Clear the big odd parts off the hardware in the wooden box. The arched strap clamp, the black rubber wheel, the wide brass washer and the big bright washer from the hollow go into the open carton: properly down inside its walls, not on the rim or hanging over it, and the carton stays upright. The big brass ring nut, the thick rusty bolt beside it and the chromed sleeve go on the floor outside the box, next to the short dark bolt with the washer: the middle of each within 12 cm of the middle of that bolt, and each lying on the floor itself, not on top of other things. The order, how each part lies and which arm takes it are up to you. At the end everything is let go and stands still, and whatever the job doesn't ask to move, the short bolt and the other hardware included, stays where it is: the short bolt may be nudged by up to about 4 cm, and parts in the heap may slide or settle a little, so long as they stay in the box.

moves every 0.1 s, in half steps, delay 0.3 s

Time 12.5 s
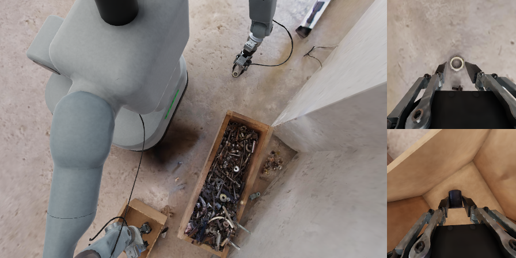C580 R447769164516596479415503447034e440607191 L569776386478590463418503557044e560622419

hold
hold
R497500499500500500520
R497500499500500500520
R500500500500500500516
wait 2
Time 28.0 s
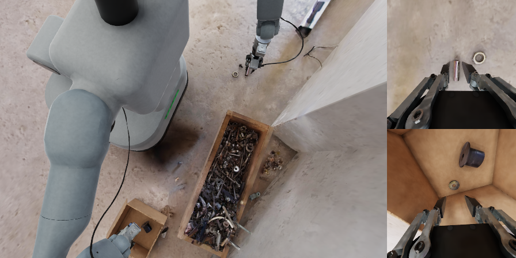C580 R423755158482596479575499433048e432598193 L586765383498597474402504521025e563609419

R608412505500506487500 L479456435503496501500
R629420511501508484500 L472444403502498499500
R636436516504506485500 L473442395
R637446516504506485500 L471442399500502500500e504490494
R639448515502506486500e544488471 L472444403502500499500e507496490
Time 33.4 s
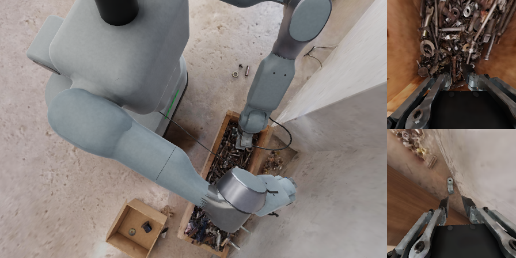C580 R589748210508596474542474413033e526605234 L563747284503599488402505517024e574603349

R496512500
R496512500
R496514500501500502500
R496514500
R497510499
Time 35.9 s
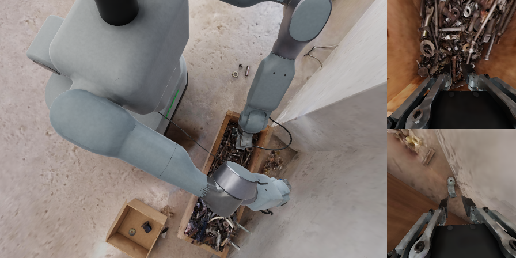C580 R588759208507596475542474413033e525618238 L563747284503599488402505517024e574603349

R495512498 L500502500
R496512500 L502504499
R496514500 L502506499
R496512500 L501506502
R495512498 L501506502
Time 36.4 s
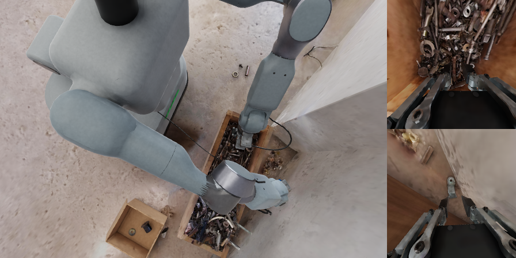C580 R588761207507596474542474413033e525621239 L563747284503599488402505517024e574603349

R495512498 L502506499
R496514500 L502508499
R496512500 L500506500
R496512500503500501500 L501506502
R495512498 L502506499
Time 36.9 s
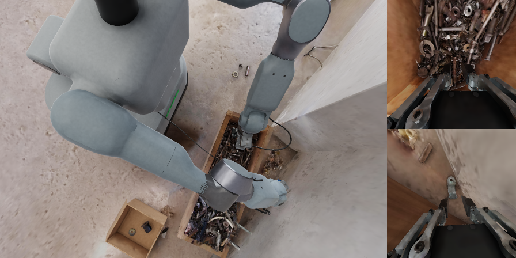C580 R588764207507596475542474413033e524624239 L563748283503599488402505517024e573604349

R496510495 L502508499497498499500
R495512498502500499500 L502508499
R495514498504500498500 L499508503
R492512497 L501506502
R493510494503500501500 L503506501
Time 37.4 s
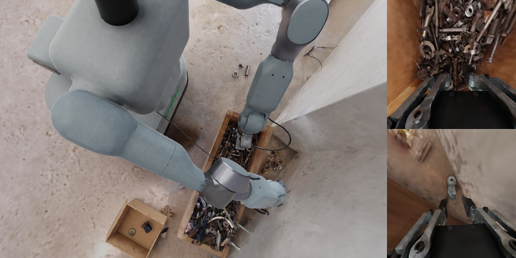C580 R588766206507597476543475413033e523627240 L563750283503599487401505516024e573605348

R494512496504500500500 L504508500
R494510496 L503508501
R493510494502500499500 L503508501
R494512496 L502508499
R491512495502500499500 L502506499
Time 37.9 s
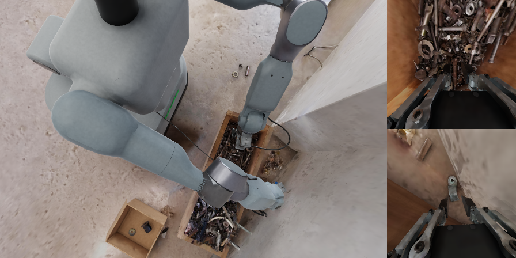C580 R587768206508597479543477412033e522629240 L563751283503599487401505516024e573606348

R491512495e489512490 L500506500
R492512493504500500500 L500508500
R492512502506502499500 L500508500
R496510495 L500508500
R496512495502500499500 L502508499
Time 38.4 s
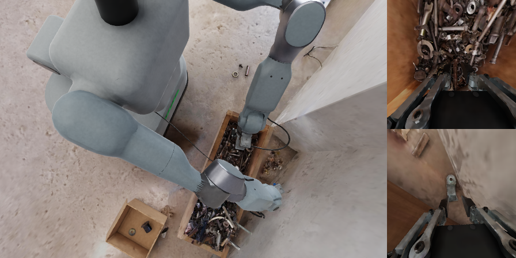C580 R586770205509598481543479412033e520631239 L563752283503599487401505516024e573607348

R495510498 L500508500
R493510499504500498500 L502508499
R495512498 L500510500
R489512496 L500510500e499514507
R494508501 L501506502e499512507
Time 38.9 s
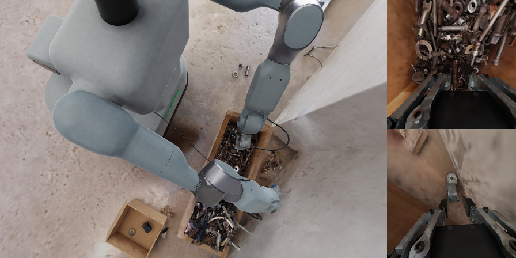C580 R587772204511598482544479412033e519634239 L563754283503599487401505516024e573608348

hold
R497502504 L504500500
R496504502
R496504502
hold
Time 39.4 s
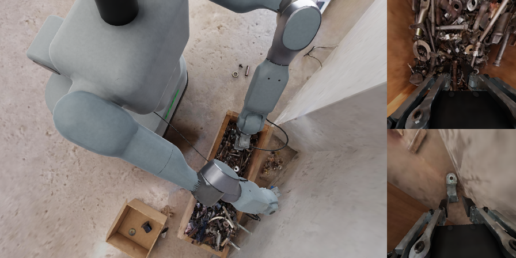C580 R586773203511598483543480412033e518636239 L563755283503599487402505517024e572610348

hold
hold
hold
R498500501502498499477 L500500500500500500476
R498500501502498499477 L500500500500500500476
R500498496500500500485 L498500501500500500484
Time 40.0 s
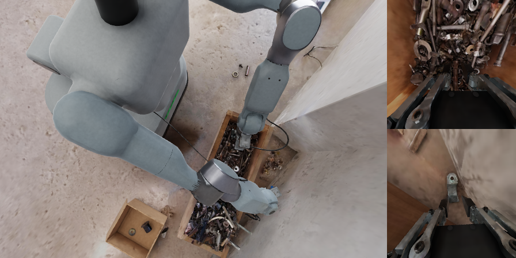C580 R586773203511598483543480412033e518636239 L563755283503599487401505516024e572610348

R505496496 L498500501500500500484
L500500500500500500484
R497502504
hold
R501492502498502501500 L500496500
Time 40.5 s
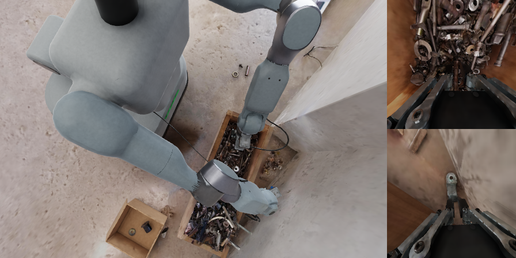C580 R586773203511598484543480412010e518635239 L564755283503599487401505516017e572610348

R504484503495502503500 L500494500
R507478510495502503500 L499486498
R508476516495502503500 L498478496
R507476519495504504500 L500460496
R507476519495504504500 L499446494
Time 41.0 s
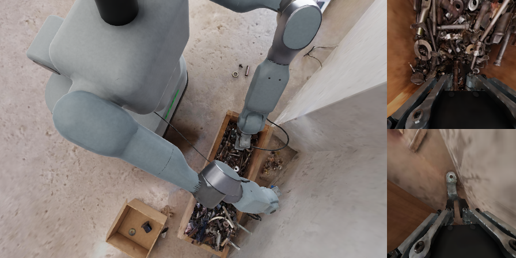C580 R586771203509598480543478412010e519632238 L563754283503599487401505516017e573608349

R508470516495502503500 L499426489
R507466515 L497412488
R505460515 L499414489
R503458512 L498426490
R505454515 L497458495
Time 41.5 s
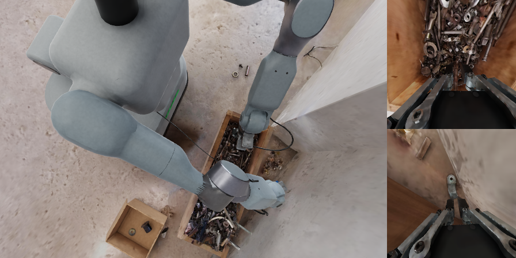C580 R587764207506597475542475413010e523624238 L563739282503599488401505516017e574600351

R503454516 L498486496e493468481
R502446514499500498500 Le493474475
R502440514
R501434522500498500500
R500432520
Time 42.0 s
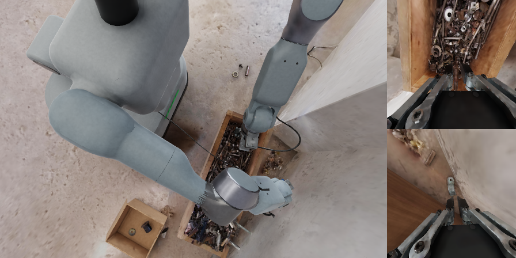C580 R588752209507596474542474413010e525610233 L563730281503599487401505516017e575590352

R495418522
R491406524 Le494486483
R492400526 Le494484483
R491402528 L504498503
R492418521e498412519
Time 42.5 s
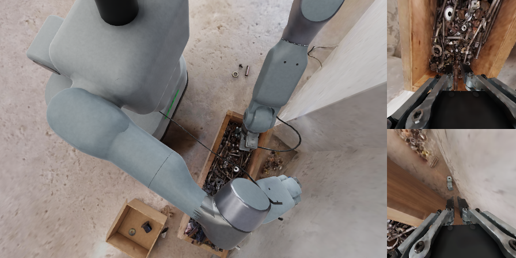C580 R588732213507596474542473413010e524592229 L562730281503599487401505516017e574589350

R492432512
R494464507
R495488504
R495502503
hold
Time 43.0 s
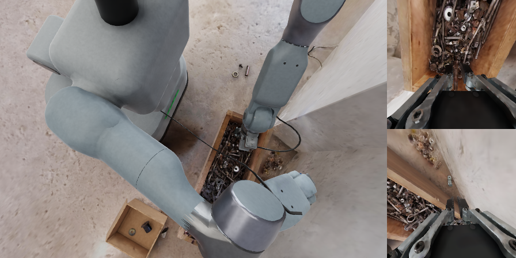C580 R587713217507596474543473413010e522574230 L563730281503599487401505516017e574587349

hold
hold
R500514496497500499527 L500476500
R501528493497500499527 L502450504
R502546495500500500518 L503426521
R505554491e519540518 L502416541498502501490
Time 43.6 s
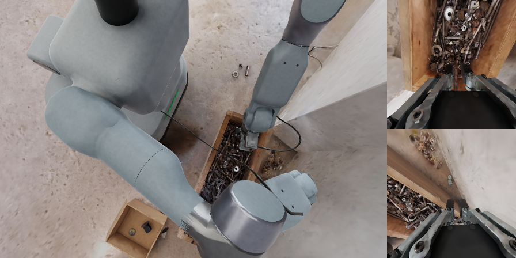C580 R586714217507596473542473414018e522575230 L562729281503599487401505516017e574584351

R506562489e520548519 L498454580495510503490
R507566486 L496496610491516504490
R507568486 L488536636494516507490
R508568488 L487546629494514505490
R508564488 L489550629494512505490
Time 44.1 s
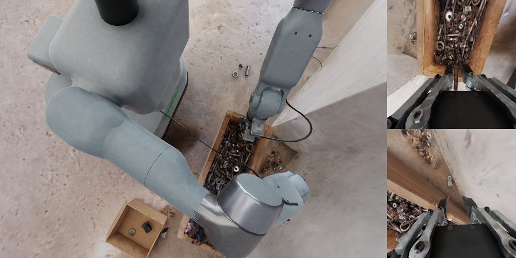C580 R587728214507596473542473413036e525584233 L564716295501598482403505523016e574574364

R508560488 L490552626494512507490
R507552490 L492552625494512507490
R505546491 L495552626494512505490e489530595
R503542492503500501500 L495554628495510504490e485536600
R501540493 L497554627494510505490
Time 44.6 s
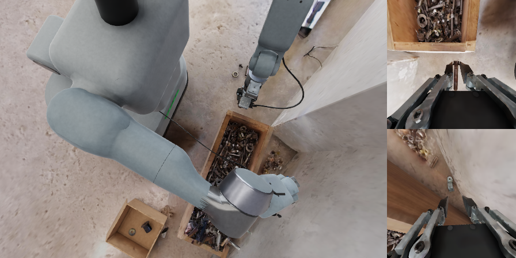C580 R588744211507596473542473413036e527599235 L562728326494597475407504537016e574576387

R500538491 L498552624493512503490
R499536494502502499500 L503554629495510503490
R499532494 L502554627495510503490e476538571
R502526495 L503554629495512503490e471544571
R501524497 L503554629495510503490
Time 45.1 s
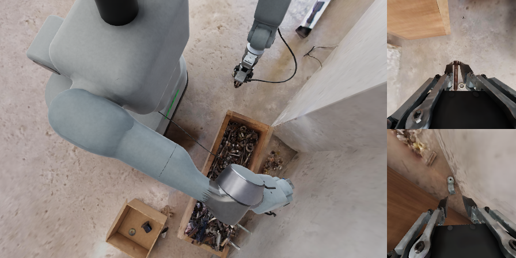C580 R587754209506597475541475413036e527610236 L560740356487594469412503548016e570583406

R499524498 L504554628495510503490
R498524496e490532498 L505556630495512503490
R499524494e488532499 L504556633496512502490e473562541
R496526497 L505574601498508501490e477580526
R498524496 L509590566500504500490
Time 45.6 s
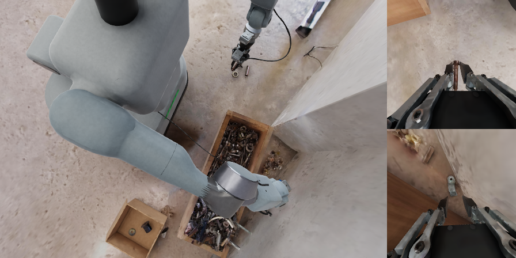C580 R587760207506596474542474413036e525618238 L559753386479591463419505559016e566596418

R500520500 L508582527
R502516499 L509568514
R501510497 L504548505e487550500
R503504501 L503536505e484538508
L506518504499496498514
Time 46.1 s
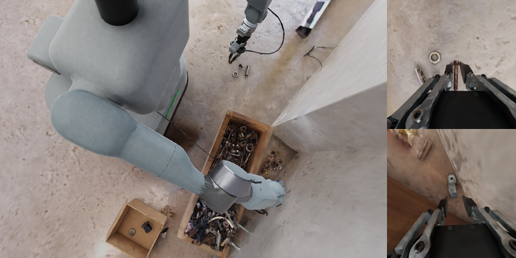C580 R586765206506597475541475412036e524624238 L560771400476590464422505562016e563613419

R502500504 L504506505499498498513
L503502501499500498511
hold
hold
hold
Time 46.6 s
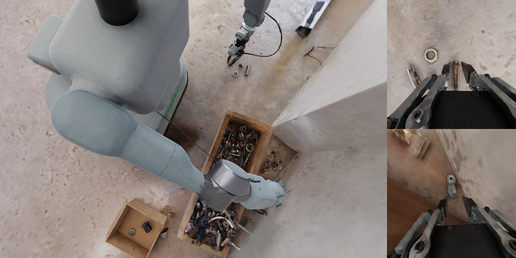C580 R586765206506597475541475412036e523625239 L560776400477590463422505562028e561619418

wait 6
R499504498
R498508496502500499500
R496508497
R495510494502500499500
R497510493
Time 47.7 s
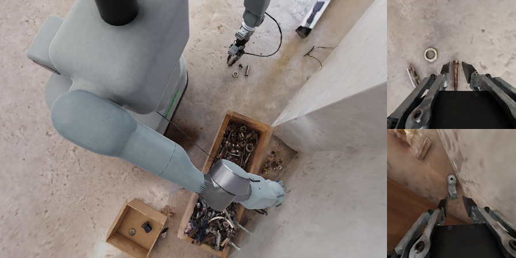C580 R587766206507597476541475412036e523625239 L560776401477590463422505562029e561619418

R494508492502500499500
R497508493
R494510492502502499500
R495510494
R495508494504500498500
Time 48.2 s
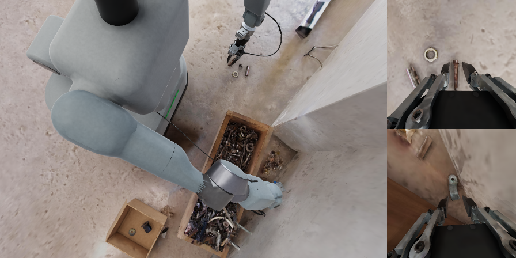C580 R586768206508597478542477412036e522627239 L560776401477590463422505562029e561619418

R497510493
R494508492
R496510495503502501500
R497510495
R498506492501500497500
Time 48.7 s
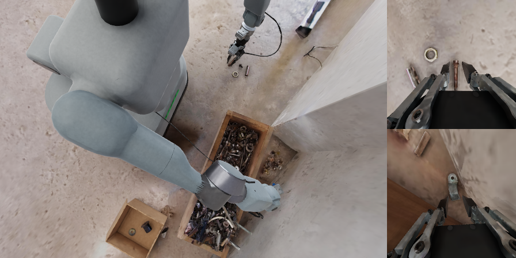C580 R585770205509598480542478412036e521630238 L560776401477590463422505562029e561619418

R497506495e489508492
R495508494504502498500
R496508497
R497510493
R497510495502500499500
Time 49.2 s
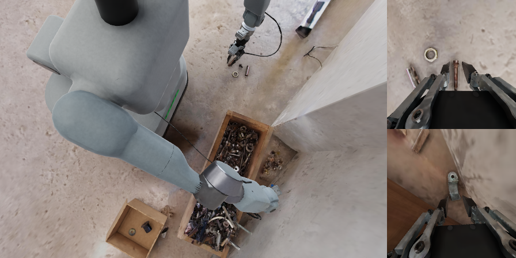C580 R585772205509598482542480411036e519632238 L560776401477590463422505562029e561619418

R498508496
R498502496
hold
hold
R502500495
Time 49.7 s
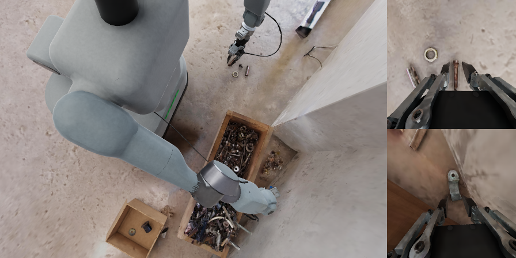C580 R584774204510598484541481411036e518635238 L560776401477590463422505562029e561619418

R502500495
hold
hold
hold
R498500501502500499473
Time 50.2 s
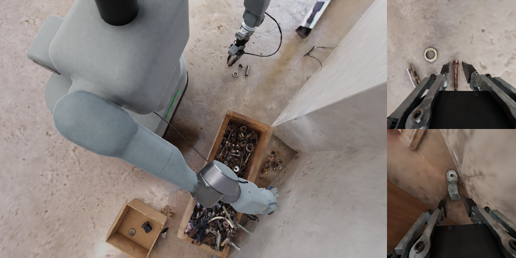C580 R584774203510598484541481411036e518635238 L560776401477590463422505562029e561619418

R500500500502500499474
R501498497500502500482
R502498499500502500484
R502500504500500500484
R501500502500500500484
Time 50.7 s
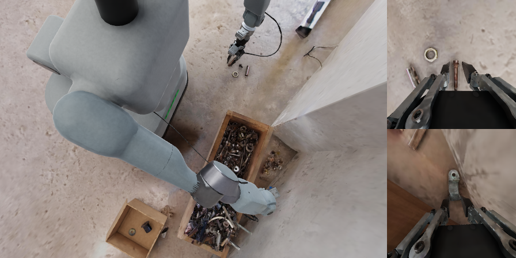C580 R584774203510598484541481411027e518635238 L560776401477590463422505562029e561618419

R502494504 L500476500
R503488505496500502490 L500452500
R506480504495500503490 L498422505
R508476507493500503490 L493406508e461412578
R509476509493500503490 L490402536e434416595
R510476511495500503490 L489404552
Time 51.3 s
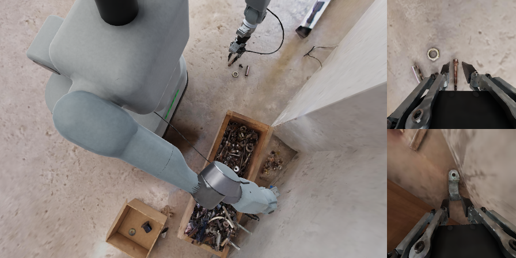C580 R584772204509598482541480411027e519632238 L560767402477590464422505563029e558611425

R509476509494500501490 L487428577
R508476507492500502490 L482448590
R503488507 L484466589e422492554
R503496505 L491476579e432500543
L499482551
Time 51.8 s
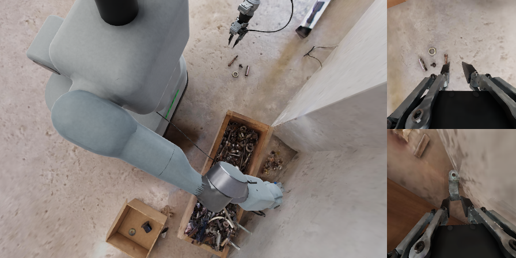C580 R586766206507597475541474413027e522627238 L556747420476590463422505563029e542595444

L501488535
L504492514
R501498497 L504496505
hold
hold
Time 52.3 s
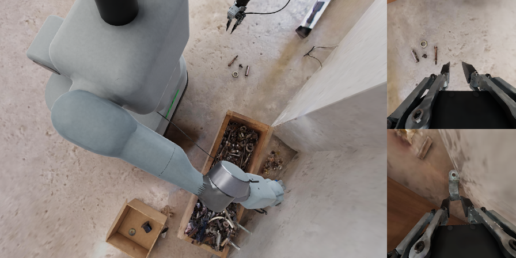C580 R586766207506597475542474413027e523625238 L553743433477590464422505562029e531594451

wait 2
R502484508502498504490
R504468518503496507490
R511458524502494510490
R512460525502492510490
R509456524503494507490
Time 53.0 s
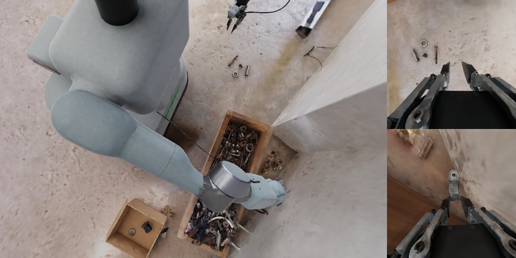C580 R586763208504597476543476413027e524623238 L554743433477590463422505562029e531594451

R507450519501496506490
R502438519
R499430521
R495422518
R492418517
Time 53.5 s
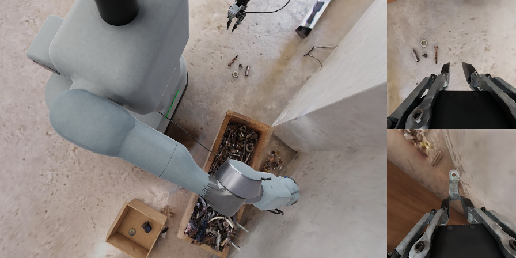C580 R589750213499597477547480414027e527610238 L554743433477590463422505562029e531594451

R485400516
R478384510
R474372506
R469370505
R439394491506496504490
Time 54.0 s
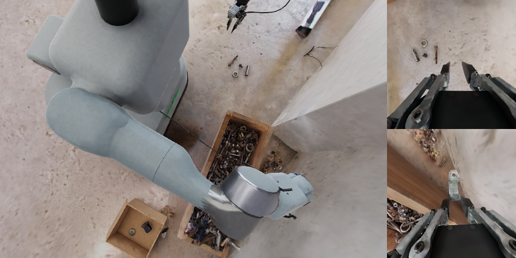C580 R587726217499598478547481414027e526586235 L554743433477590463422505562029e531594451

R406418478514492507490
R376466461520492510490
R369498460525490511490
R363516456526490512490e443480449
R366514454524490513490e448488454
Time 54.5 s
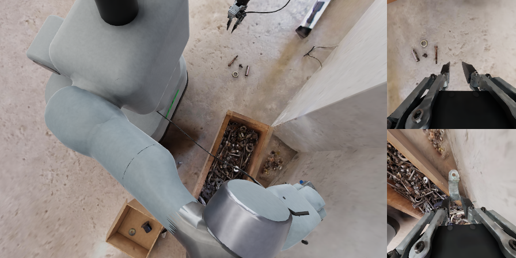C580 R571702214498599486552490415027e515560229 L554743433477590463422505562029e531594451

R368512453523490511490
R368514453523492511490
R368514453523492511490
R372514452522492510490e414526430
R373512449522492510490e404536426
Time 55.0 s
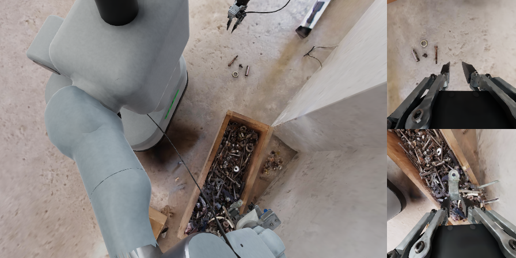C580 R537705202488599508560514421027e499557214 L554743433477590463422505562029e531594451

R380512455526492508490
R379512453524490509490
R369516446521492512490e423552452
R370516448521492512490e416562453
R381518452524494509490
